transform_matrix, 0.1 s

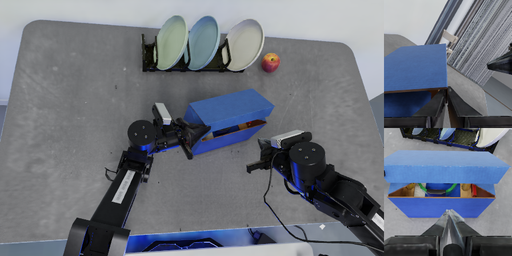R 341 -90 255, 72 21 -67, 28 -96 0, 0. L 390 43 217, 28 -96 -1, -82 -25 51, 3. Camera 145 206 860, 35 -18 -92, -5 -98 17
right matrix: 0.639 0.280 0.716 0.341 0.189 -0.960 0.207 -0.090 0.745 0.003 -0.667 0.255; gripper: 0.000
left matrix: 0.490 -0.825 0.282 0.390 0.139 -0.245 -0.959 0.043 0.861 0.509 -0.006 0.217; gripper: 0.003

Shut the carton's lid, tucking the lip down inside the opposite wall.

right matrix: 0.639 0.283 0.715 0.378 0.191 -0.959 0.210 -0.080 0.745 0.002 -0.667 0.244
left matrix: 0.121 -0.949 0.290 0.382 0.039 -0.287 -0.957 0.041 0.992 0.127 0.002 0.199; gripper: 0.000
